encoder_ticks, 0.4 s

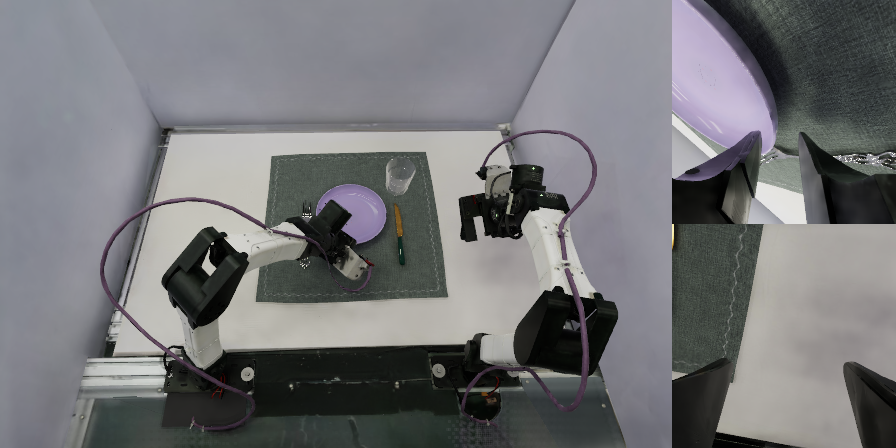R joints -12 79 64 -49 -11 -22, 302 -344 147, 47 10 -87, 20 -98 -1, 91. L joints -45 106 65 -21 -2 85, 336 33 43, 38 -30 -88, -68 55 -48, 32. Camera -156 27 953, 51 -2 -86, -2 -100 1
1917,2946,2781,1496,1924,1801,91,1534,3251,2785,1814,2020,3014,32

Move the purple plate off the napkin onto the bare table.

1917,2946,2781,1496,1924,1801,91,1534,3189,2766,1803,2020,3014,32
